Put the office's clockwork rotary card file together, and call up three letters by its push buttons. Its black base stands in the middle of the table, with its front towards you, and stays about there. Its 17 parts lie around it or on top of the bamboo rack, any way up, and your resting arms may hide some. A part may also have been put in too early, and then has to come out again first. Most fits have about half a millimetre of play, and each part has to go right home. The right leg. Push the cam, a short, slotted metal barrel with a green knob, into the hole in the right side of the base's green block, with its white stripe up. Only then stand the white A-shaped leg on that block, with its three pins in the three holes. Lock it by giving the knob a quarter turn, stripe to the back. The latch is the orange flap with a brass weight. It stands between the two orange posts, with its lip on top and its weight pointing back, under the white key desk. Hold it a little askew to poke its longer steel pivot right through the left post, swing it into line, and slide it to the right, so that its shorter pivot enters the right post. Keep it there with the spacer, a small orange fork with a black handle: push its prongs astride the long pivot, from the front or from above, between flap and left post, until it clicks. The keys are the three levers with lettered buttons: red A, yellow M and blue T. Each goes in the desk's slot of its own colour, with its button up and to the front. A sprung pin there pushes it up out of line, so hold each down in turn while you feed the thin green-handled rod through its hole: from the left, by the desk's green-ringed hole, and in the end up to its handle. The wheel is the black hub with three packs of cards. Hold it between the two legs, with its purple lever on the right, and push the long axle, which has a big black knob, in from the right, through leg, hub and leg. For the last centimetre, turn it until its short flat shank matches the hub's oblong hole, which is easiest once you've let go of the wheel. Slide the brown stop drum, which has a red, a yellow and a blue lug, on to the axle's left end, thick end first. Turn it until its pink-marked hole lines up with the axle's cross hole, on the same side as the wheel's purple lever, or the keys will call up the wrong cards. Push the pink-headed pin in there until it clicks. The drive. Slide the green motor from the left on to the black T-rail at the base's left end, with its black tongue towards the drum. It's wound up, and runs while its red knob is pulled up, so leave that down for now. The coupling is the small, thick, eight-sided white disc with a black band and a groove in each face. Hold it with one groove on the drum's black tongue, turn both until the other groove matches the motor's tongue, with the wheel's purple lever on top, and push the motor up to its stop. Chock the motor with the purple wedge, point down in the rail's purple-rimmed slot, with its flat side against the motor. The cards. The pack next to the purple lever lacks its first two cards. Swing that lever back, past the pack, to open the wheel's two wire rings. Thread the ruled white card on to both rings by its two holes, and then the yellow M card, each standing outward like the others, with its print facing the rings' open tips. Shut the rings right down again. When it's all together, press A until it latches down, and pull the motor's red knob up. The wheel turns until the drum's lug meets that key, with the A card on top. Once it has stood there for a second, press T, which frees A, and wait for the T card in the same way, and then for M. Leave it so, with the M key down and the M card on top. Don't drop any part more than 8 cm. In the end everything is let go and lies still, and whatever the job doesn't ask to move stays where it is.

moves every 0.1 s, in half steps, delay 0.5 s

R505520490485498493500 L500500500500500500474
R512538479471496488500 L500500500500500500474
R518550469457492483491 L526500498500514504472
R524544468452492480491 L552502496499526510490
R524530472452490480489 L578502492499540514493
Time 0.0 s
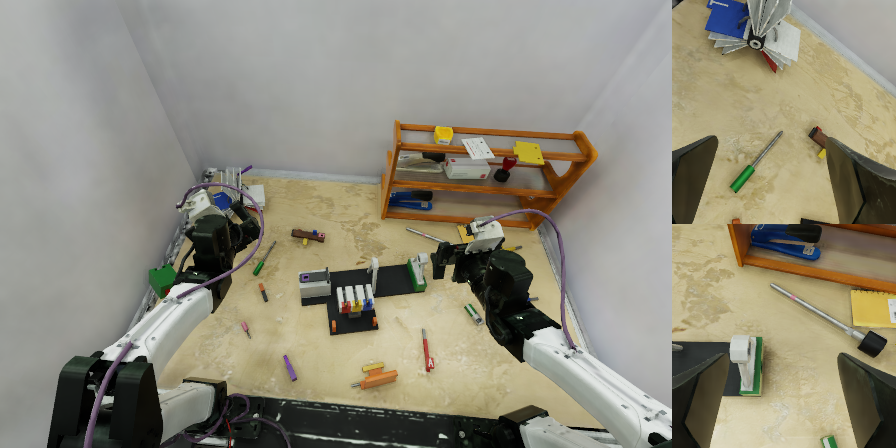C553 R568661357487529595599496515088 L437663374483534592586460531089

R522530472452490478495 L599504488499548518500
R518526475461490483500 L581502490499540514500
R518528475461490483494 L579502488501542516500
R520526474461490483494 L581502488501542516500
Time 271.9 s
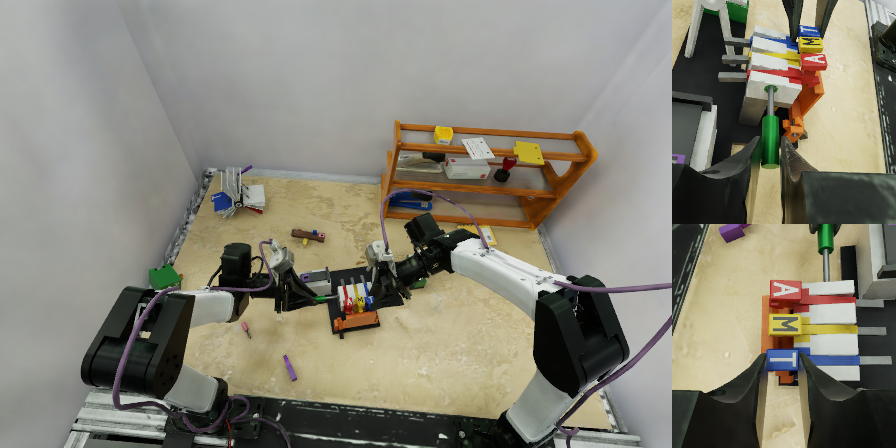C553 R518677331416549477482515597024 L489681335599515508512471405014

L516486501522500500490
L516486501522500500490
L516486501522500500490
R500498496 L516486501522500500490
R500498496 L516486501522500500490
L516486501522500500490
L516486501522500500490
R500498496 L516486501522500500490
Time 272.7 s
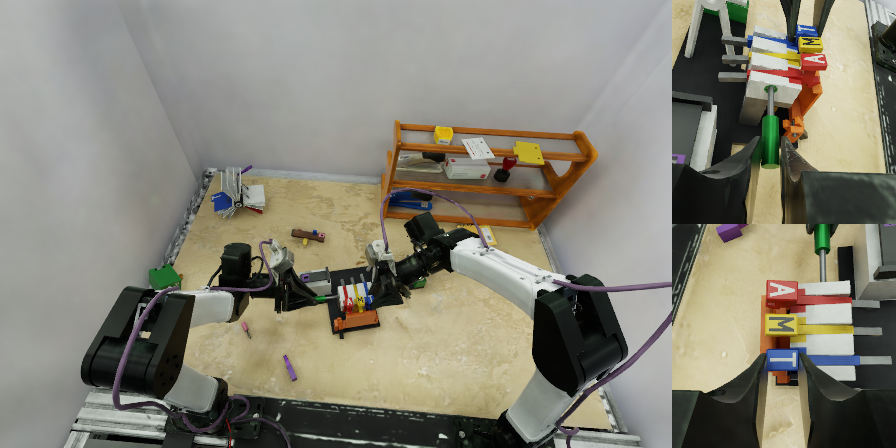C553 R518677331416549477482515597024 L489680335599515508512471405014

R500498494 L516486501522500500490
R500498496 L516486501522500500490
R502498496 L516486501522500500490
R502498496 L516486501522500500490
R502498496 L516486501522500500490
R500498496 L516486501522500500490
R500498496 L516486501522500500490
R500498496 L516486501522500500490
R502498496 L514486501522500500490
R500498496 L516486501522500500490
R500498496 L516486501522500500490
R502498496 L516484501522500500490
L516486501522500500490
R502500496 L516486501522500500490
R502498496 L516486501522500500490
R502500494 L516486501522500500490
R502500494 L516486501522500500490
R502500494 L516486501522500500490
R500502496 L516486501522500500490
R500504498 L516486501522500500490
R500504498 L516486501522500500490
R500504498 L516486501522500500490
R500504498 L516486501522500500490
R500504498 L516486501522500500490
R500504498 L516486501522500500490
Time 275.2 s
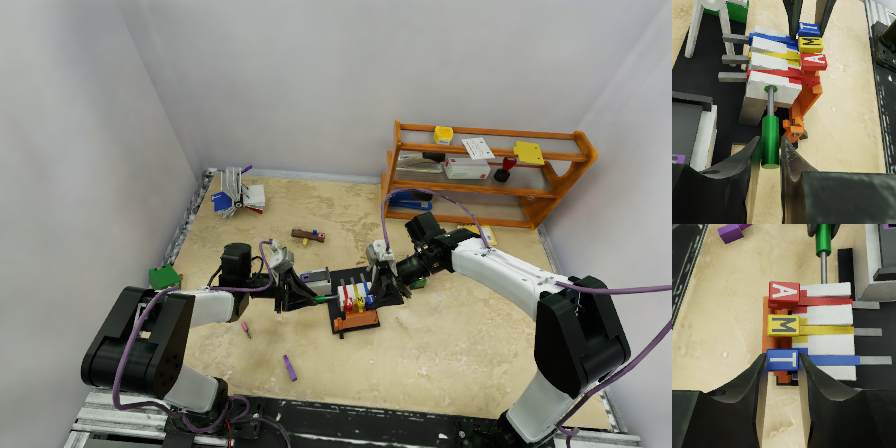C553 R518676331416549477482514597024 L489680335599515508512471405014

R500504498 L516486501522500500490
R500504498 L516486501522500500490
L516486501522500500490
L516486501522500500490
R500504498 L516488503512500499490
R500506498 L517492507504500498490
R500504498 L519494507512500497490
L519494507520500498490
L519494507534500501490
L518494505544498505490
L520492500548498504490
L520492498549498506490
L520492498534498503490
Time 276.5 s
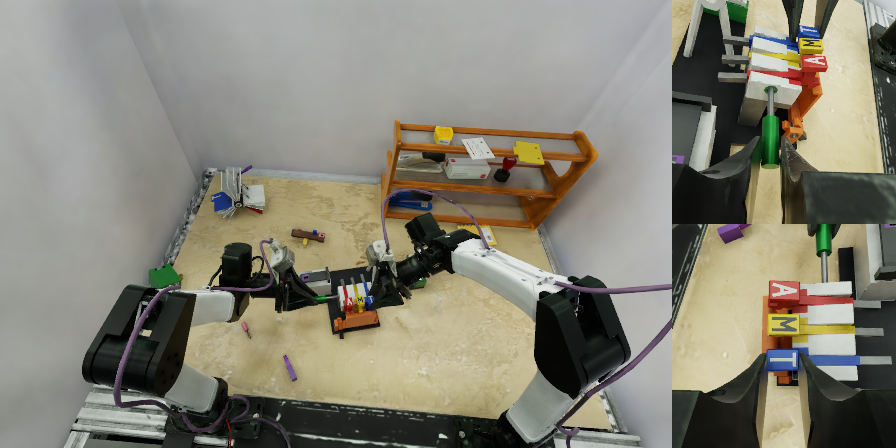C553 R518677331416549477482514597024 L489681335599514508512469406014

L518492499520498500490
L516492499504498498490
L516492501494498496490
L516494505488498497490
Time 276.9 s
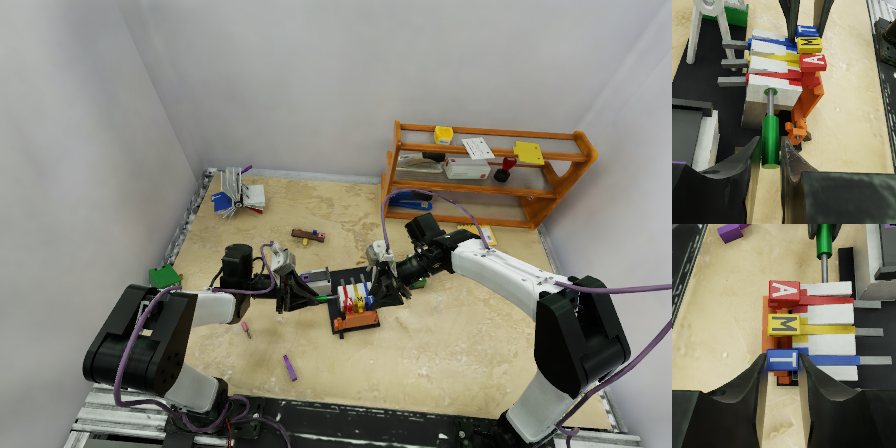C553 R518677331416549477482514597024 L490681335599514509512479403014

L515496509484498495490
L515496511496498498490
L515496511506498500490
L515494507522498502490
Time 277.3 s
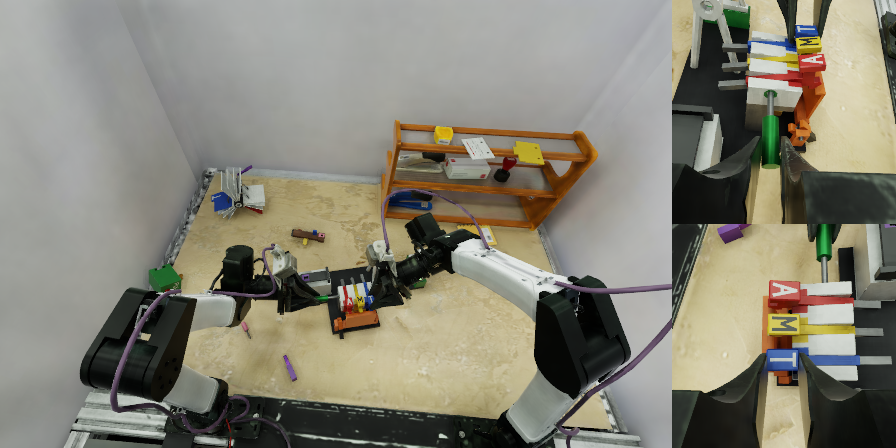C553 R518677331416549477482514597024 L491680335598515509512481403014

L517494507534498503490
L518494503540498505490
L520492500545498507490
L520492498537496505490
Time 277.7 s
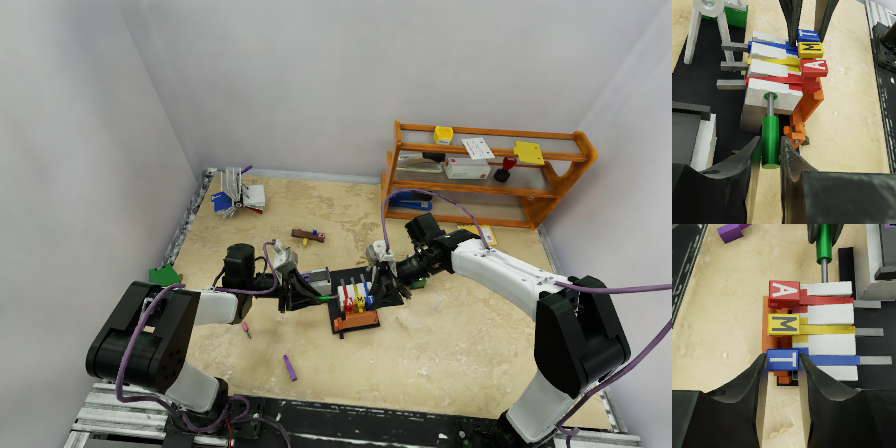C553 R518677331416549477482514597024 L491681336599514508512472405014

L520492498524496502490
L518492499508496499490
L516492501496498496490
L516494505488496497490
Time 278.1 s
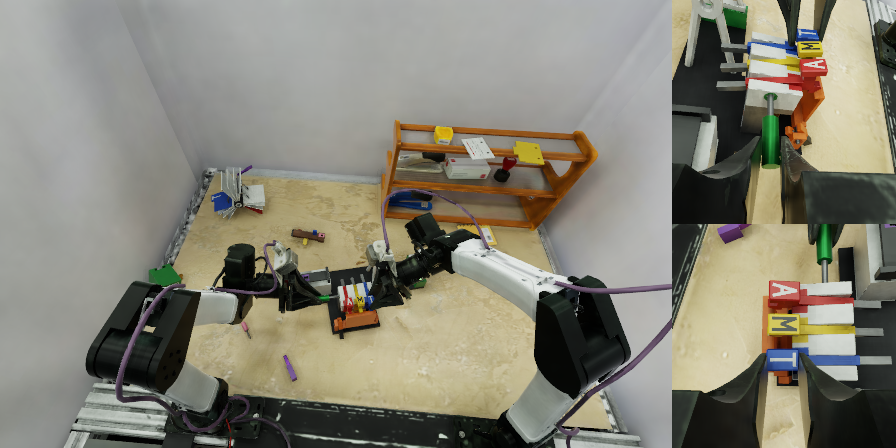C553 R518677331416549477482514597024 L491681336599514508511478403015

L515494509484498495490
L517494511492498497490
L517496511502498498490
L516494505516498501490
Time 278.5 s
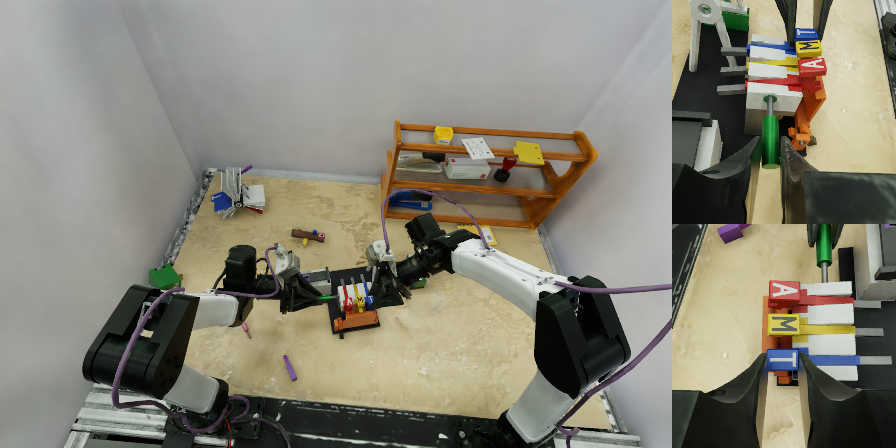C553 R518677331416549477482514597024 L492680335599515509512481402015

L518492501526498502490
L518492503526498502490
L518494503524498502490
L516492503522496502490
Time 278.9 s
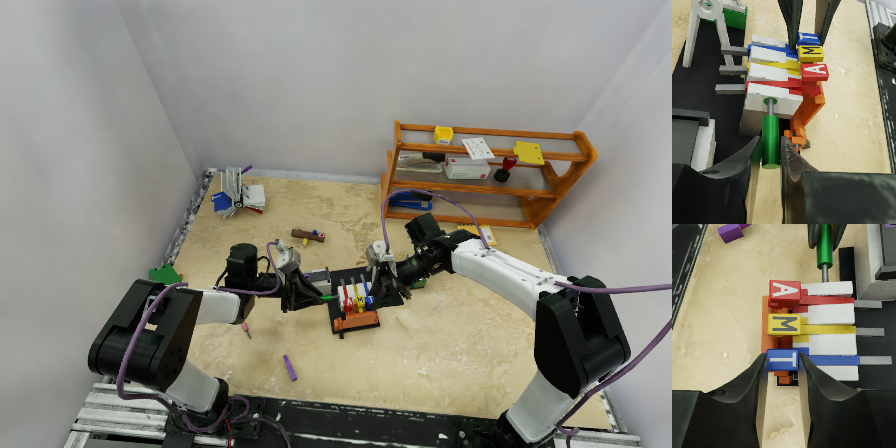C553 R518677331416549477482514597024 L493681336599514508511472405015

L516492503520496502490
L516492503520496502490
L516492501520496502490
L516492503520496502490
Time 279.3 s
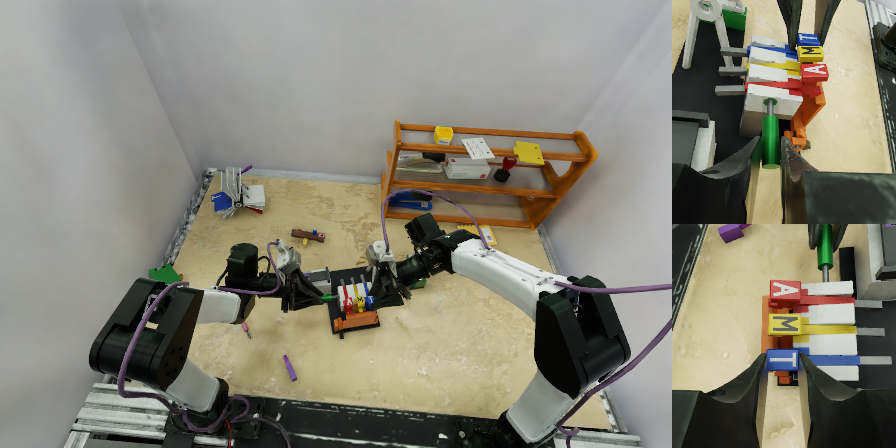C553 R518677331416549477482514597024 L493681336599514507511474404015

L516492503520496502490
L516492503520496502490
L516492503518496503490
L516492501518496503490
L516492503518496503490
L516492503518496503490
L518492505506498500490
L519490507494500496490
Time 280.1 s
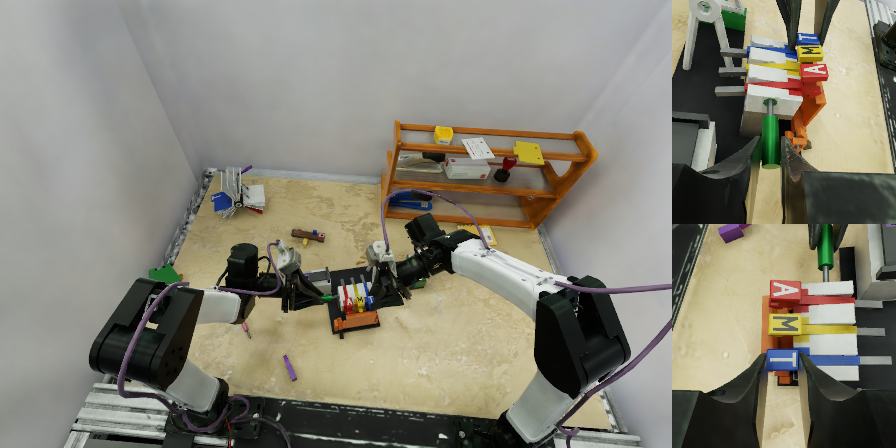C553 R518677331416549477482515597024 L493681336599514507510475404015

L521490508502500498490
L523492512510500499490
L523490510530498502490
L525490510546498502490
L527488506552498504490
L526486502557498506490
L524486500542496503490
L520486500526496500490
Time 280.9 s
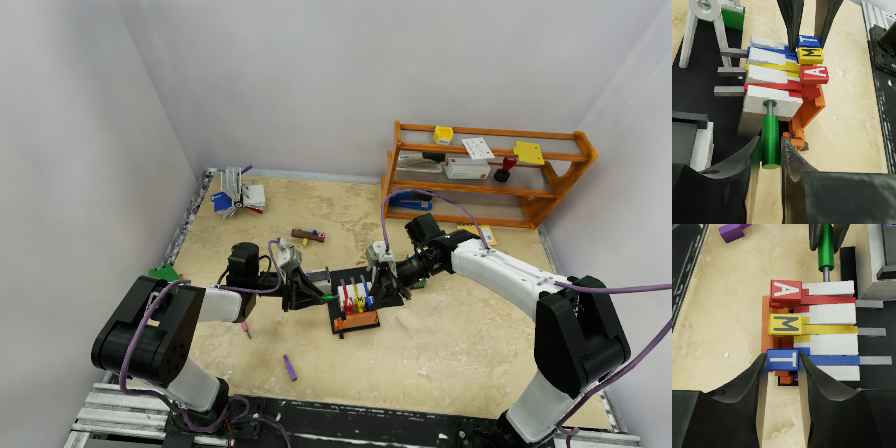C553 R518677330416549477482515597024 L493681336599514506510471405015

L518486503504496498490
L518486505490496495490
L519488509481496493490
L519490513475496492490
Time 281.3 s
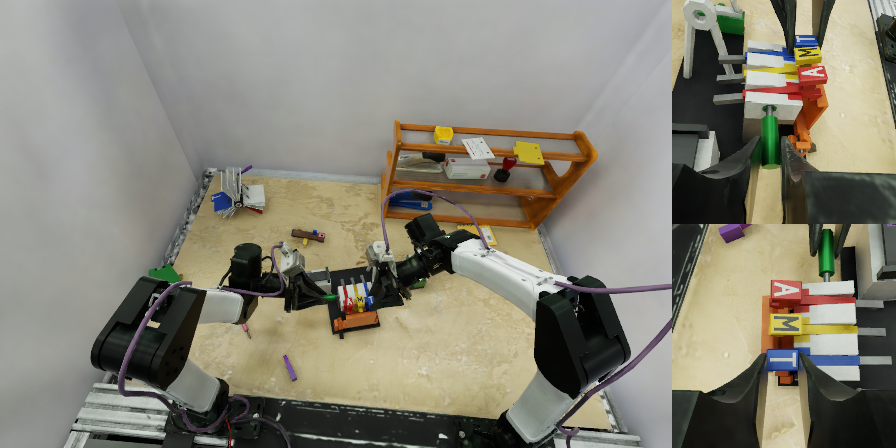C553 R518677330416549477482515597024 L495680336599514507509485402015

L519490515490496495490
L517492515504496498490
L517490513526496502490
L519490511542494503490
